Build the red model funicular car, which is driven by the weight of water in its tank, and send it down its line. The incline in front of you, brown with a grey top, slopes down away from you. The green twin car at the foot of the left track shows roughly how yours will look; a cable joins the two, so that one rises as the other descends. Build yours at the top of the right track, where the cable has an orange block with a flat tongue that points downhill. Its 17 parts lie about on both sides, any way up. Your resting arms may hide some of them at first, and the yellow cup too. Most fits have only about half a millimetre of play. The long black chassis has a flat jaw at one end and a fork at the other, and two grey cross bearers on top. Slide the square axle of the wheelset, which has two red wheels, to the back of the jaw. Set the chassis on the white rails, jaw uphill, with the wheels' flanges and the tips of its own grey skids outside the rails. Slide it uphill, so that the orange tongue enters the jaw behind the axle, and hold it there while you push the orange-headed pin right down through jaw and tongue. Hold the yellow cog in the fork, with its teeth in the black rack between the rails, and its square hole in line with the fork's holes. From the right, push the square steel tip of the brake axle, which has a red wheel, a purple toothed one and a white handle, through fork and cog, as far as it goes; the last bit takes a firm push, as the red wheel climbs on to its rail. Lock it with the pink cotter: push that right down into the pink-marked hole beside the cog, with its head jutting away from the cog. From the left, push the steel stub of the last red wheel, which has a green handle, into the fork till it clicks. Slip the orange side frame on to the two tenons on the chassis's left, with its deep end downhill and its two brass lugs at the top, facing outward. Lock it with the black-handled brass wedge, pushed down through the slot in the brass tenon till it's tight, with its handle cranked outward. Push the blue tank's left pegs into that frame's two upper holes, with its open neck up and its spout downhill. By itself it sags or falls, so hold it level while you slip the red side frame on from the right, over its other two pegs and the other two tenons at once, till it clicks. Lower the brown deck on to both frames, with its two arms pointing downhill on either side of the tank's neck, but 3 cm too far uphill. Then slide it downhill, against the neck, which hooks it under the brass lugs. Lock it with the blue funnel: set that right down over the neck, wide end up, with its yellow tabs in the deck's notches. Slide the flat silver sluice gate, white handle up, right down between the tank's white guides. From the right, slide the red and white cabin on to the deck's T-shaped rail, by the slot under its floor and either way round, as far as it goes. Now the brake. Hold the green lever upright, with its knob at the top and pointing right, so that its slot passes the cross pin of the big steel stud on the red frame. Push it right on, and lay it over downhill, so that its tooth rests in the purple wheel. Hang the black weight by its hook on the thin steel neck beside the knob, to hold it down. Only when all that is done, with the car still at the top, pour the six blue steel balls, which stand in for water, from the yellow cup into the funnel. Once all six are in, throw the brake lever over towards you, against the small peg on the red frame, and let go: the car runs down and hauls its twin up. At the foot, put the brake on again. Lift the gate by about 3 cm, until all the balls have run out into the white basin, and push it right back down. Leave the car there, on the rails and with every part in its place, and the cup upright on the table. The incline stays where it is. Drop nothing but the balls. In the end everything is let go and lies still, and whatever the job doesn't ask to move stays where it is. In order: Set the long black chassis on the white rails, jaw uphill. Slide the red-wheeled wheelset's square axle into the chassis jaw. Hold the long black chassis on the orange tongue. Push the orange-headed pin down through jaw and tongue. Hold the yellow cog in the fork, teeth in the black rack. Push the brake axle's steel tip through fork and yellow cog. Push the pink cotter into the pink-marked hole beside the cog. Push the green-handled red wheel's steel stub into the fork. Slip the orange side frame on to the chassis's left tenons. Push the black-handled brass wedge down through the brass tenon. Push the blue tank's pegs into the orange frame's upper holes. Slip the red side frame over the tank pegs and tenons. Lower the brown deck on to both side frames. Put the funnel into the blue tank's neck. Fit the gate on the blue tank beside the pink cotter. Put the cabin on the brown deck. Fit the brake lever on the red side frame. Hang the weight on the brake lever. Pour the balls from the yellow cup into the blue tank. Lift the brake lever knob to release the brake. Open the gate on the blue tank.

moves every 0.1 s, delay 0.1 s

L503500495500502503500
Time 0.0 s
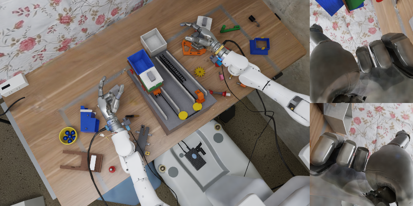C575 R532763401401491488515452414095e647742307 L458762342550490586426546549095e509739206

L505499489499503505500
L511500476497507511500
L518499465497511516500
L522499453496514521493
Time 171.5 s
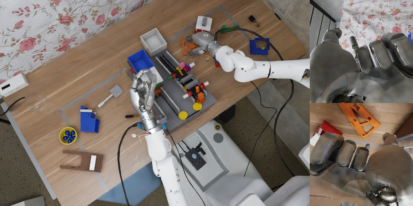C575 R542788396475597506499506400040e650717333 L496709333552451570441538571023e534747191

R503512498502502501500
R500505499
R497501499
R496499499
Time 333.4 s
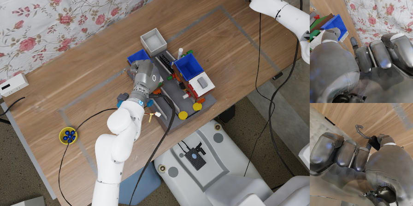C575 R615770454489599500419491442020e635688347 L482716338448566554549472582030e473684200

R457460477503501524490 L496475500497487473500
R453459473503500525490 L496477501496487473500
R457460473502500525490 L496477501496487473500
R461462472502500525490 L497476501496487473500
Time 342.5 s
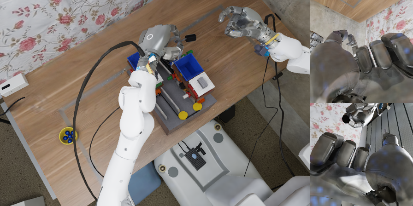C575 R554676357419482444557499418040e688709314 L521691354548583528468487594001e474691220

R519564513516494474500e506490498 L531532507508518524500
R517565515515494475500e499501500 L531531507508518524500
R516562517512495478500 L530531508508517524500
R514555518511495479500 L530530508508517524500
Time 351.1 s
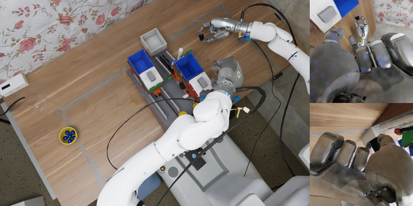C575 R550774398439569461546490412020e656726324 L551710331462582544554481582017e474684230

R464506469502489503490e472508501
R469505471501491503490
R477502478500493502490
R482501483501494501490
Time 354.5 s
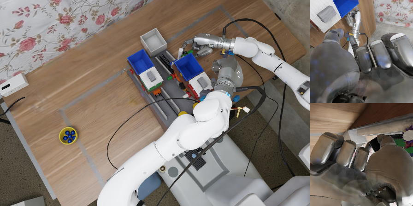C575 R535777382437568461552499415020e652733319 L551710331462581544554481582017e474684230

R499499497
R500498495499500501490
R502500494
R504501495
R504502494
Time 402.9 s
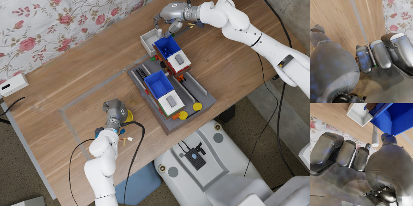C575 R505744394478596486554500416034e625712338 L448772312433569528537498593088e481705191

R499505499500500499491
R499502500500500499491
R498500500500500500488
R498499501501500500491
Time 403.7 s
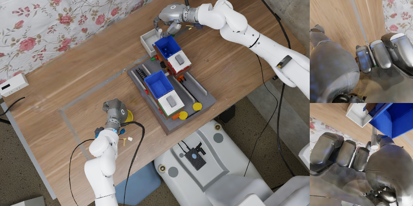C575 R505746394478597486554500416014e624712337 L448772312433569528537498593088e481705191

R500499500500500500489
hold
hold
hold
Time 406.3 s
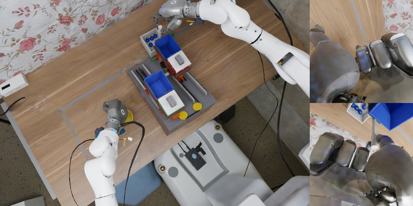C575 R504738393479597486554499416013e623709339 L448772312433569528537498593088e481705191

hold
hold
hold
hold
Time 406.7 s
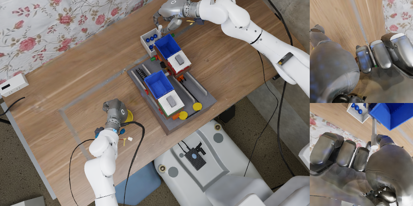C575 R504738394479597486554499416013e623709339 L448772312433569528537498593088e481705191

hold
hold
hold
hold
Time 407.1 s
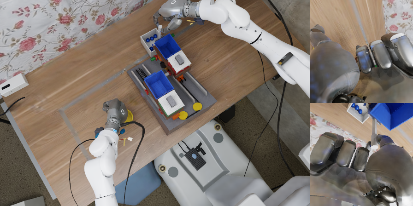C575 R504738394479597486554499416013e623709339 L448772312433569528537498593088e481705191

hold
R500505500
R500510500
R500514499
R501517498
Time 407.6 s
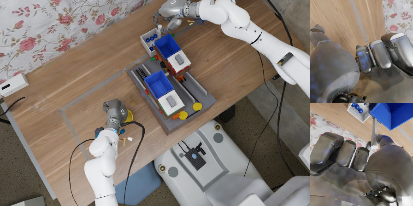C575 R504739394478597486554500416013e623710339 L448772312433569528537498593088e481705191

R501514498
R501513498
R501514498
R501515498
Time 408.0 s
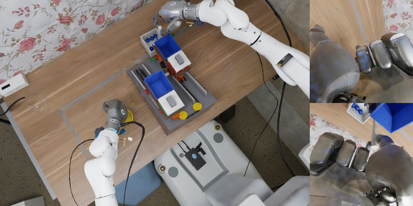C575 R504741394477596486554501416013e624711338 L448772312433569528537498593088e481705191

R502513498
R502513497
R503515497
R503514497
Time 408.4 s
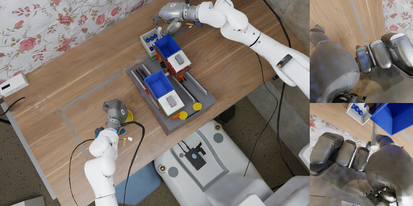C575 R504744394477596487554501416013e624712338 L448772312433569528537498593088e481705191

R503510497
R502508497
R502508497
R502508497
R502507497
R502506497
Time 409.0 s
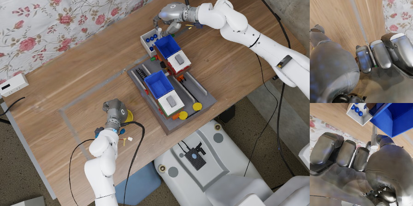C575 R504745394477596487554501416013e624712338 L448772312433569528537498593088e481705191

R502506497
R502505498
R501503498
R500502498
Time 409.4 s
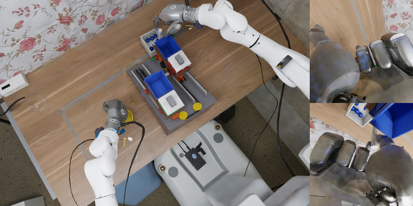C575 R504746394478597486554501416013e624713337 L448772312433569528537498593088e481705191

R500502498
R500502499
R500502499
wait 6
R500501499500500499514
R500500500500500499509
R500500500500500500525
R497495503501501502518
R500478506501501502510
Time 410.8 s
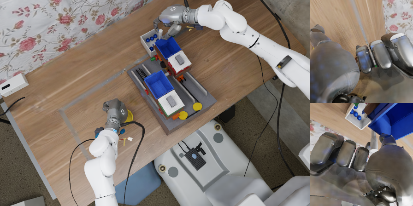C575 R505748393480597485554498416034e624712338 L448772312433569528537498593088e481705191

R503461508
R501452513501501499500
R498454515500501496500
R493459514498502491500
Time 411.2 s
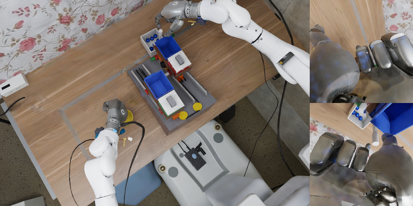C575 R508738395486597482553493416036e620705340 L448772312433569528537498593088e481705191

R490463513497502487500
R488463514497502486500
R489463516497502486500
R493472514500502492500
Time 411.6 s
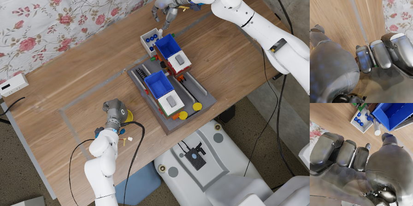C575 R505731396504597475550476416036e607690342 L448772312433569528537498593088e481705191

R496480510
R498490507
R497493504
R496492503
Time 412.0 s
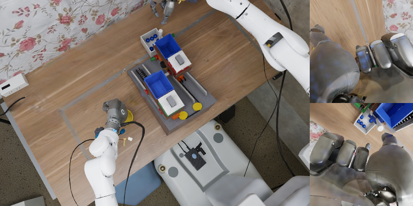C575 R505727399510596475547473416036e599680340 L448772312433569528537498593088e481705191

R495492502
R496493502
R498495501
R499497501
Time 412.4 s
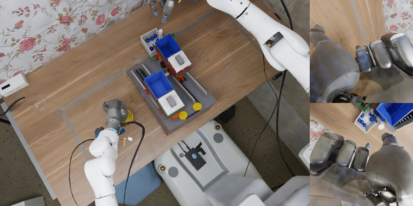C575 R504726399508597476547475416036e599680340 L448772312433569528537498593088e481705191

hold
hold
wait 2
R502502499
R503504497501500501500
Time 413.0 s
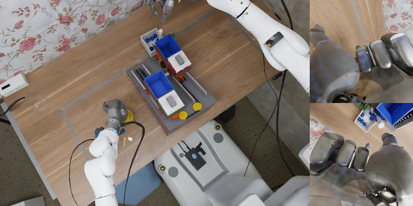C575 R504725399508597476547475415036e600681340 L448772312433569528537498593088e481705191

R508510493502499502492
R511515489502498502492
R516521484503497502485
R518523480504497503489e544531507
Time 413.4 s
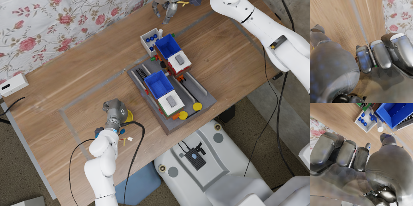C575 R507728397504598481550481415023e610690343 L448772312433569528537498593088e481705191

R520525479504497504486e547529504
R519526478505496503491
R517526477505496503492
R518524479504497503500
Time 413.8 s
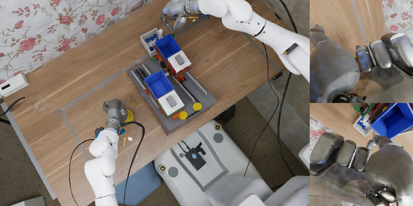C575 R514735391500599487553489416002e624699344 L448772312433569528537498593088e481705191

R516521482503498503500
R514518485503498503500
R510513489
R507510493e513502499
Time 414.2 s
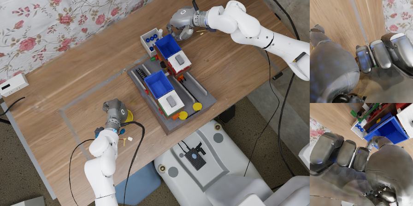C575 R519741385496600492556496417000e635707341 L448772312433569528537498593088e481705191

R503510497e507500499
R502514498
R501514498
R503515499
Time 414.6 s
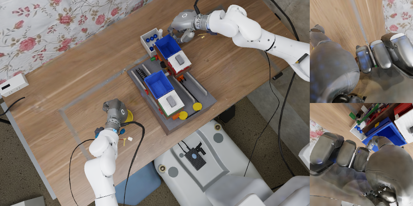C575 R520744384495600493556497417000e638708341 L448772312433569528537498593088e481705191

R503512500
R504510501
R504509500
R504508500
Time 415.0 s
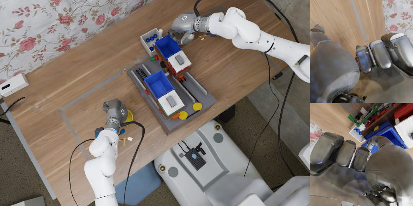C575 R521748384495600493556497417000e639709340 L448772312433569528537498593088e481705191

R503506499
R502504499
R502504499
R502504499
R502504499
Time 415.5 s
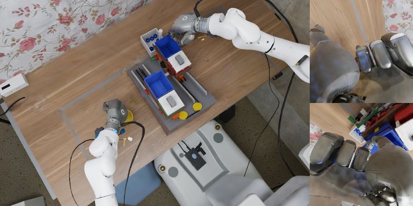C575 R521749384495600493556497417000e639709340 L448772312433569528537498593088e481705191

R502503499
hold
hold
hold
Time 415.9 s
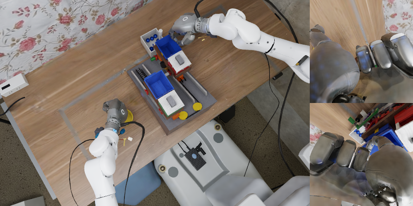C575 R522749384495600493556496417000e640709340 L448772312433569528537498593088e481705191

hold
R502486502
R504472503
R513468512502500501519
R522474518502500502519
R520486515501500501513
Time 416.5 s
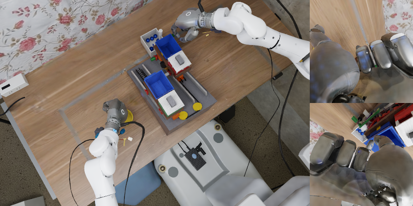C575 R527741387496600493556497418016e643706341 L448772312433569528537498593088e481705191

R521490514500500500523
R523491514500500500521
R526490518500501500511
R514494511
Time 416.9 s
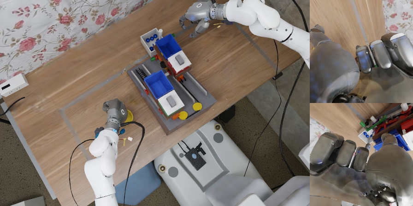C575 R535738392496600493557496418036e648703341 L448772312433569528537498593088e481705191

R511495509500501501522
R512496508500501501522
R513495509501501500510
R509495507
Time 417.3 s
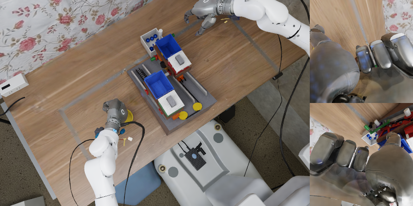C575 R540736395496600493556496417057e652701341 L448772312433569528537498593088e481705191

R507496505
R507497505
R507497505
R507497506
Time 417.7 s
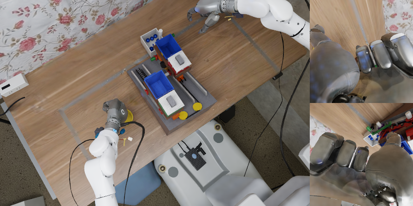C575 R543735396496600493556497417058e654700341 L448772312433569528537498593088e481705191

R507497506
R504498504
R501498502
hold
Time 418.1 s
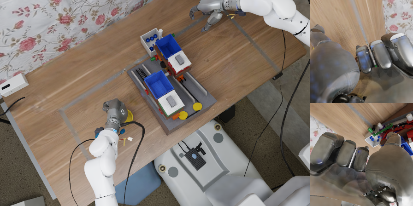C575 R545734398496600493556496417058e655699341 L448772312433569528537498593088e481705191

hold
hold
hold
hold
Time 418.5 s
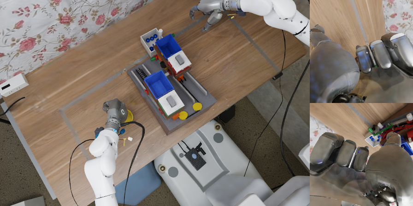C575 R545734398496600493556497417058e655699341 L448772312433569528537498593088e481705191

hold
hold
hold
hold
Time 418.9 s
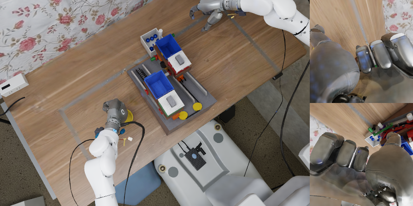C575 R545734398496600493556497417058e655699341 L448772312433569528537498593088e481705191

hold
hold
hold
hold
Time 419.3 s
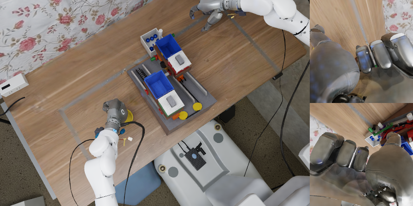C575 R545734398496600493556497417058e655699341 L448772312433569528537498593088e481705191

done
